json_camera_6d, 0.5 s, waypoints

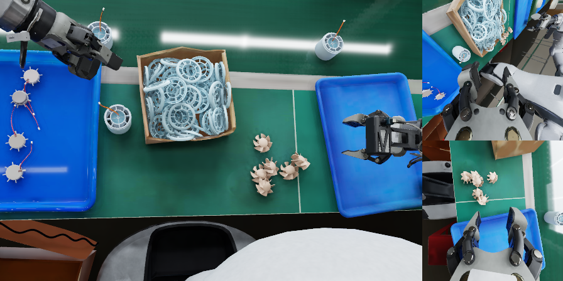R 284 -5 810, -79 3 62, 5 -99 12, 58. L -180 -130 657, 59 36 72, 77 2 -64, 47. Camera 863, 19 -19 -96
{"right": {"position": [0.284, -0.005, 0.810], "rotation": [-0.614, -0.128, -0.779, 0.053, -0.991, 0.120], "gripper": 0.058}, "left": {"position": [-0.180, -0.130, 0.657], "rotation": [0.245, -0.931, 0.271, 0.767, 0.015, -0.642], "gripper": 0.047}}

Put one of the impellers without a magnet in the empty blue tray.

{"right": {"position": [0.234, 0.026, 0.845], "rotation": [-0.571, 0.319, -0.757, -0.528, -0.848, 0.041], "gripper": 0.057}, "left": {"position": [-0.082, -0.008, 0.690], "rotation": [0.124, -0.955, 0.269, 0.694, -0.111, -0.712], "gripper": 0.046}}
